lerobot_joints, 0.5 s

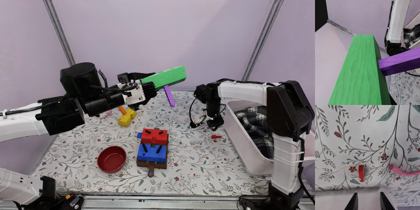R joints 28 115 90 -68 13 -67, 339 -258 78, 7 -23 -97, 99 10 5, 32. L joints -61 71 65 8 -4 61, 206 29 419, 53 -85 5, -38 -28 -88, 44. Camera -172 9 649, 77 2 -64, 2 -100 -1
{"right_j1.pos": 28.4, "right_j2.pos": 115.3, "right_j3.pos": 89.9, "right_j4.pos": -68.4, "right_j5.pos": 13.2, "right_j6.pos": -66.9, "right_grip.pos": 34, "left_j1.pos": -61.1, "left_j2.pos": 71.1, "left_j3.pos": 64.8, "left_j4.pos": 8.3, "left_j5.pos": -4.0, "left_j6.pos": 61.2, "left_grip.pos": 47}

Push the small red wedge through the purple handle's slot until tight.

{"right_j1.pos": 28.3, "right_j2.pos": 115.5, "right_j3.pos": 89.1, "right_j4.pos": -70.2, "right_j5.pos": 13.9, "right_j6.pos": -67.5, "right_grip.pos": 33, "left_j1.pos": -61.1, "left_j2.pos": 71.1, "left_j3.pos": 64.8, "left_j4.pos": 8.3, "left_j5.pos": -4.0, "left_j6.pos": 61.2, "left_grip.pos": 0}
